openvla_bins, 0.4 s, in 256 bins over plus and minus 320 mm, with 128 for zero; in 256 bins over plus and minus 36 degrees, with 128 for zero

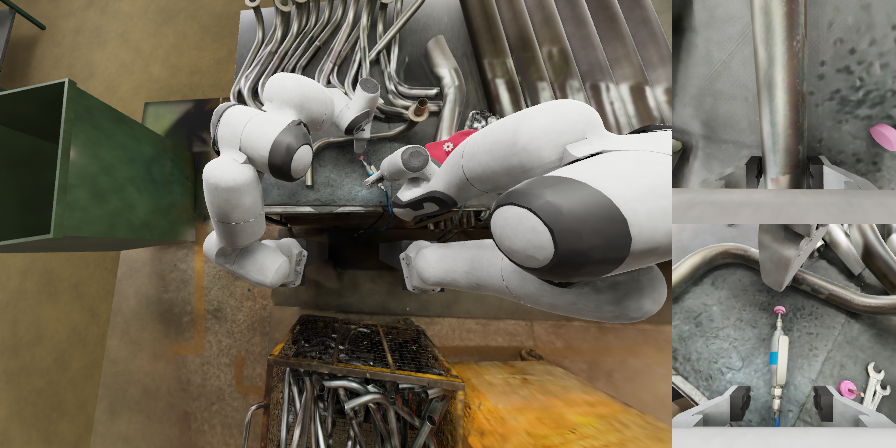R 191 -205 763, -4 -13 99, 84 -55 -4, 55. L 94 -406 881, -5 13 99, 4 99 -13, 40. Camera 865, -10 -12 -99

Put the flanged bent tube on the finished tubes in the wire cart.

128 128 128 128 128 128 181 128 128 128 127 128 128 101
